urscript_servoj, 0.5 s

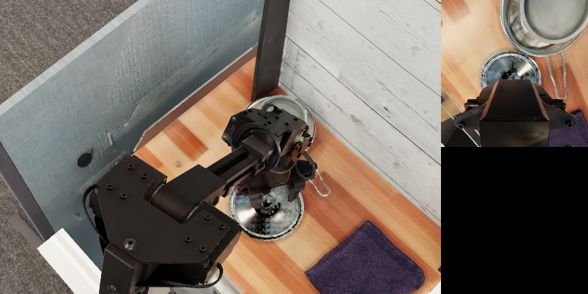R joints 15 18 24 0 48 -49, 295 82 40, 0 0 -100, 90 -45 0, 33. Camera 17 -147 852, 30 35 -89, 76 -65 0
servoj([0.2671, 0.3221, 0.4252, 0.0077, 0.8433, -0.8597])
rq_move(85)

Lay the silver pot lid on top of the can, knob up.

servoj([0.2739, 0.3175, 0.4498, 0.0200, 0.8288, -0.8408])
rq_move(78)
